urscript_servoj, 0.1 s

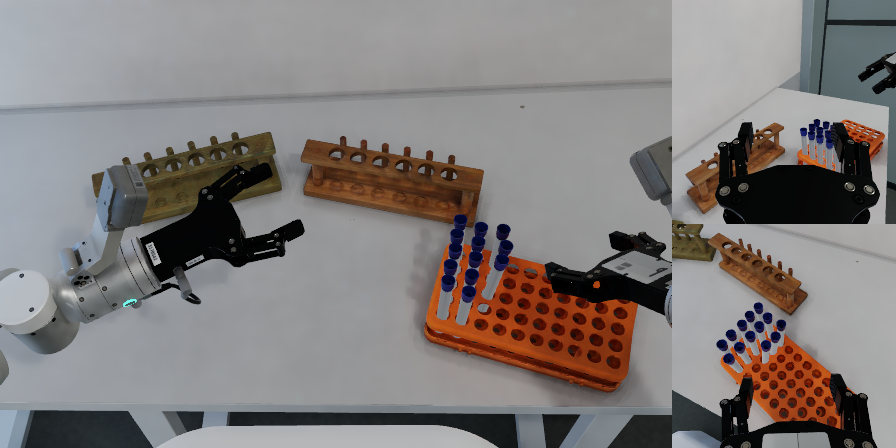R joints 57 87 -64 -129 95 32 -16, 437 -224 205, 68 35 -64, 45 -89 -1, 72. L joints -58 63 79 -95 -72 -23 -31, 483 89 242, 44 -89 10, -89 -45 0, 72. Camera 24 7 878, 56 3 -83, 1 -100 -3
servoj([1.0012, 1.5148, -1.1106, -2.2435, 1.6552, 0.5519, -0.2756]) # right
rq_move(1) # right
servoj([-1.0038, 1.1021, 1.3734, -1.6648, -1.2524, -0.4060, -0.5360]) # left
rq_move(2) # left

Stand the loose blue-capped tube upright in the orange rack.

servoj([1.0021, 1.5184, -1.1080, -2.2489, 1.6559, 0.5513, -0.2755]) # right
rq_move(0) # right
rq_move(1) # left
